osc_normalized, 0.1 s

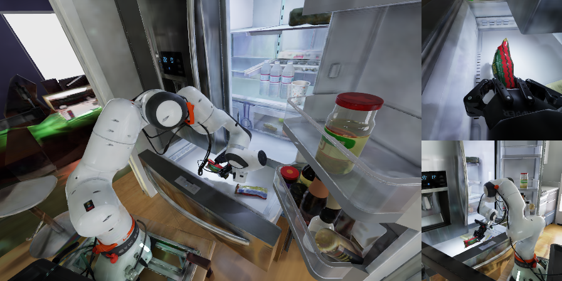R 511 -208 145, 26 69 -68, 93 -38 -3, 37. Camera -153 -471 863, 75 34 -57, 35 -93 -9

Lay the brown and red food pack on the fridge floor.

[-0.002, 0.001, 0.000, 0.003, 0.001, 0.002, 0.99]
